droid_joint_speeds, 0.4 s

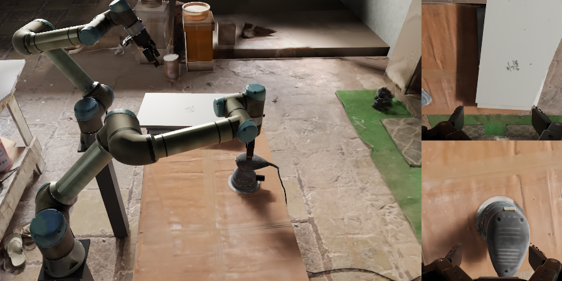R joints 103 -42 39 -87 -90 24, 752 -37 211, -1 0 -100, 17 98 0, 87. L joints 73 -126 111 -103 -81 -14, 376 416 423, 47 2 -88, 1 100 3, 88. Camera 495 -1094 1212, 7 75 -65, 100 -9 0

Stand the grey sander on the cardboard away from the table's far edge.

[0.03, 0.00, 0.00, 0.00, 0.00, 0.03, 0.00, 0.00, 0.00, 0.00, 0.00, 0.00, 0.00, 0.00]
